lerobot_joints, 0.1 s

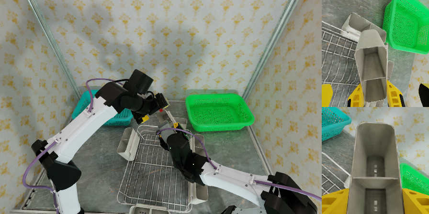R joints 50 77 42 18 38 -22, 329 -69 227, 95 19 -23, 29 -80 52, 51. L joints -36 108 124 -67 3 -62, 355 -4 313, 45 -44 -78, 22 -79 57, 90. Camera -100 -41 810, 70 2 -72, 3 -100 0
{"right_j1.pos": 49.9, "right_j2.pos": 77.4, "right_j3.pos": 42.3, "right_j4.pos": 17.8, "right_j5.pos": 38.1, "right_j6.pos": -21.9, "right_grip.pos": 55, "left_j1.pos": -36.3, "left_j2.pos": 108.1, "left_j3.pos": 124.0, "left_j4.pos": -67.0, "left_j5.pos": 3.1, "left_j6.pos": -62.2, "left_grip.pos": 97}

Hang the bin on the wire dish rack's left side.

{"right_j1.pos": 51.4, "right_j2.pos": 77.6, "right_j3.pos": 43.1, "right_j4.pos": 19.8, "right_j5.pos": 40.2, "right_j6.pos": -21.6, "right_grip.pos": 11, "left_j1.pos": -36.4, "left_j2.pos": 108.0, "left_j3.pos": 123.8, "left_j4.pos": -66.9, "left_j5.pos": 2.5, "left_j6.pos": -62.4, "left_grip.pos": 98}
